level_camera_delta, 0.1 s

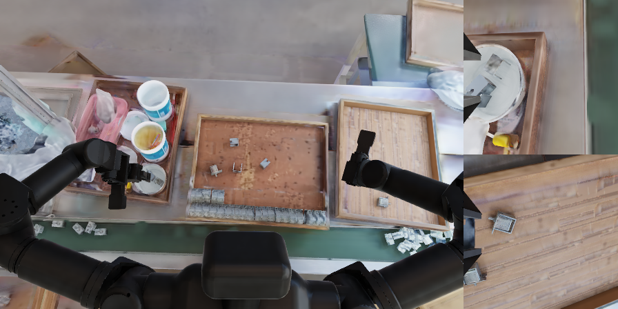R 463 1081 343, 45 87 20, 85 -35 -39, 31. L -320 1108 334, 20 98 9, -98 20 3, 38. Camera 1227, 0 93 36, 100 0 0

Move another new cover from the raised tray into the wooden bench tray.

R527507497489485494469 L500500500500500500501
